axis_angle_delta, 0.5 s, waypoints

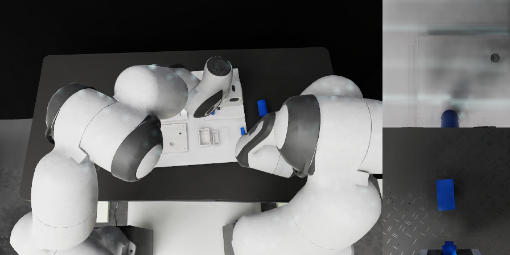R 295 -318 42, -1 -1 -100, 3 -100 1, 8. L 462 -123 66, 1 1 -100, 3 -100 -1, 34. Camera 15 -39 1057, 35 0 -94, -4 -100 -1

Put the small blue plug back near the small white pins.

right position: 7.2 10.7 6.5; rotation: 0.70 -0.60 -0.39 0.7; gripper: 0.0
left position: -3.8 11.5 2.7; rotation: -0.34 0.94 0.08 1.4; gripper: 3.3
